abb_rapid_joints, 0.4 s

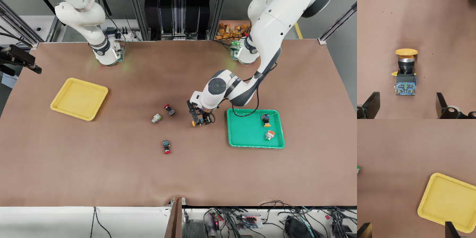R joints -2 -1 4 -82 3 77 0, 517 -485 536, -9 3 -100, 7 -100 -3, 84. L joints -14 32 -24 -108 15 138 24, 509 155 96, -2 -3 -100, -94 -33 3, 67. Camera 828 26 939, -34 -2 -94, 0 100 -2
T_ROB_R: MoveAbsJ [-1.6,-0.5,4.2,-81.7,2.8,77.2,-0.2], vmax, fine, tool0;
T_ROB_R: g_MoveTo 84.4;
T_ROB_L: MoveAbsJ [-14.2,31.5,-24.3,-108.2,15.4,137.9,24.4], vmax, fine, tool0;
T_ROB_L: g_MoveTo 67.4;

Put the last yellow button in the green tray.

T_ROB_L: MoveAbsJ [-16.1,33.4,-22.7,-106.5,18.1,137.7,22.6], vmax, fine, tool0;
T_ROB_L: g_MoveTo 67.9;
